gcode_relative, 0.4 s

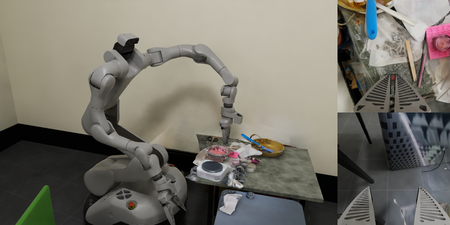R 430 -217 -214, 51 1 -86, 1 -100 -1, 119. L 498 318 14, 0 0 -100, -15 -99 0, 10. Base. Camera 979 -1371 842, -44 83 -34, 88 47 0

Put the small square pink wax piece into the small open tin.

T2 G91 G1 X0.0 Y-0.4 Z-0.1 A0.0 B0.0 C0.0 S0.0
